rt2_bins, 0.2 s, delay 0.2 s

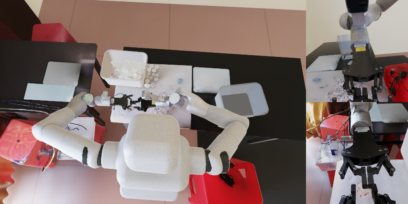R 306 108 133, 1 88 -47, 100 -1 0, 28. L 311 123 151, 0 -100 1, -100 0 -5, 2. Camera -20 12 1219, 30 0 -95, 5 -100 2

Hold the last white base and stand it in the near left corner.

0 128 128 128 128 128 128 211 128 128 127 129 128 128 191
